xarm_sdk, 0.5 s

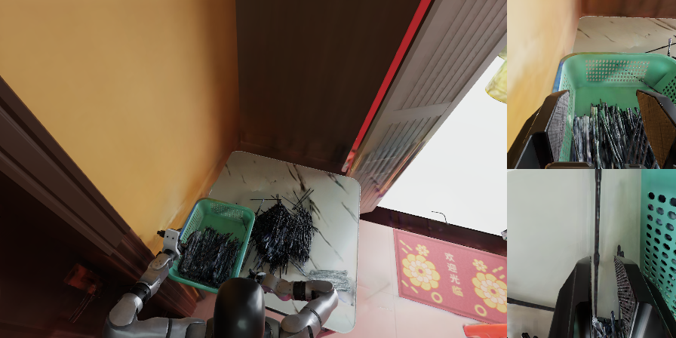R 220 -12 41, 29 47 -83, 39 74 55, 16. L 331 234 248, 90 -25 -35, -26 -96 1, 49. Camera -56 -18 1102, 64 0 -77, 2 -100 1
right.set_servo_cartesian([219.7, -12.0, 41.0, 146.4, 1.6, 151.1])
right.set_gripper_position(160)
left.set_servo_cartesian([331.5, 234.3, 248.3, 177.6, -69.4, -13.1])
left.set_gripper_position(509)

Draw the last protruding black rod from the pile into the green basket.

right.set_servo_cartesian([216.2, -15.2, 34.9, 147.3, 1.2, 150.9])
right.set_gripper_position(164)
left.set_servo_cartesian([331.3, 234.5, 248.0, 177.7, -69.3, -13.2])
left.set_gripper_position(518)
